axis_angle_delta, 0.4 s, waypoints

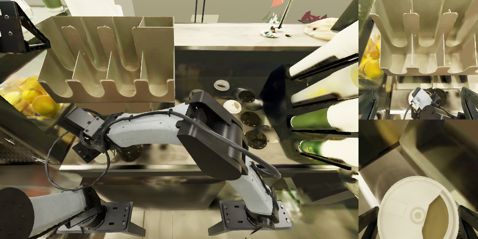R 221 287 87, 43 54 -73, 79 -62 0, 91. L 207 289 439, 79 0 -61, 1 -100 0, 98. Camera -74 -3 548, 66 -2 -75, -1 -100 1

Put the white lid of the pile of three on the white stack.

right position: 0.0 0.0 0.0; rotation: -0.35 -0.34 0.87 0.2; gripper: 9.8
left position: 0.0 0.0 0.0; rotation: 0.34 0.91 0.24 0.1
